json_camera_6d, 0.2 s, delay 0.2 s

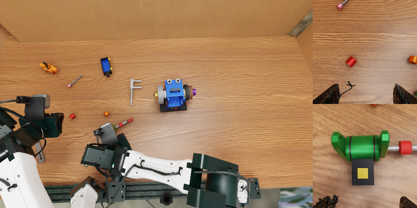R -168 146 702, -27 -17 95, 87 -46 17, 49. L -343 42 598, -2 -32 95, 100 -3 1, 41. Camera 785, 1 -37 -93
{"right": {"position": [-0.168, 0.146, 0.702], "rotation": [-0.403, -0.872, -0.277, 0.873, -0.458, 0.169], "gripper": 0.049}, "left": {"position": [-0.343, 0.042, 0.598], "rotation": [-0.021, -0.948, -0.318, 1.000, -0.026, 0.012], "gripper": 0.041}}

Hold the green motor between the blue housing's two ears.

{"right": {"position": [-0.173, 0.155, 0.716], "rotation": [-0.430, -0.852, -0.299, 0.866, -0.482, 0.131], "gripper": 0.049}, "left": {"position": [-0.343, 0.042, 0.597], "rotation": [-0.021, -0.948, -0.319, 1.000, -0.026, 0.012], "gripper": 0.042}}
